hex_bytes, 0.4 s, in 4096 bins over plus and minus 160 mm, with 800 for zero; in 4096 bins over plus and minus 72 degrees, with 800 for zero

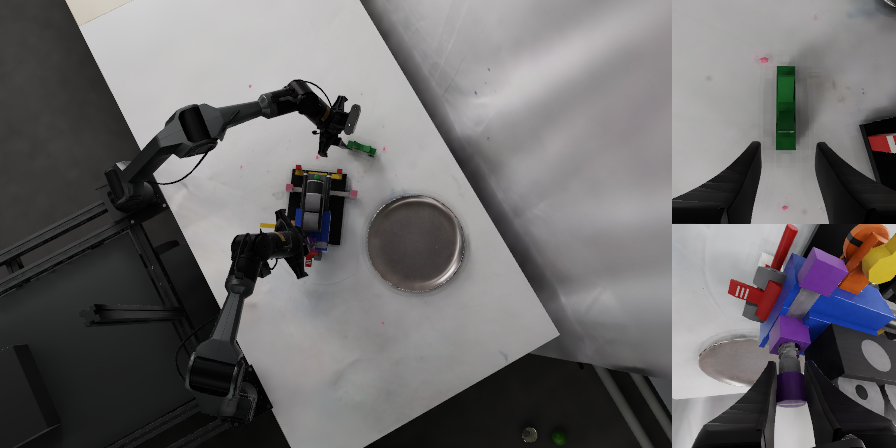R -69 1283 166, 46 87 17, -33 0 94, 19. L 28 1377 457, 48 86 -16, -33 0 -94, 39. Camera 1442, 0 99 16, 100 0 0

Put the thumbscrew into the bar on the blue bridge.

8037FE806800800800F1D80080080080080080098F
